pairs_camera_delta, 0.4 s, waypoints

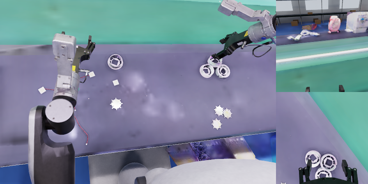R 304 -162 736, -39 11 91, 52 -79 32, 69. L -184 -159 592, -1 -86 50, 97 10 20, 69. Camera 707, 20 -24 -95

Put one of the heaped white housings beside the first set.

R: position x=+18 y=-1 z=+15 rotation rx=-9.3 ry=+5.9 rz=-20.6
